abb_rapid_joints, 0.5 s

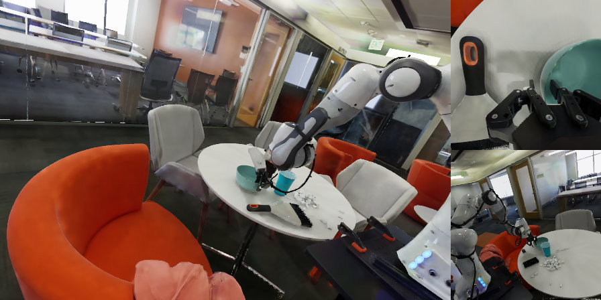R joints 33 51 -15 -115 19 173 109, 592 147 53, 19 -6 -98, 95 -24 20, 36. Camera -75 892 558, 75 -56 -37, -48 -83 30
MoveAbsJ [33.4,50.5,-15.1,-114.7,18.9,172.7,109.3], vmax, fine, tool0;
g_MoveTo 36.2;

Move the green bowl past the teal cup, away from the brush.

g_MoveTo 0.0;
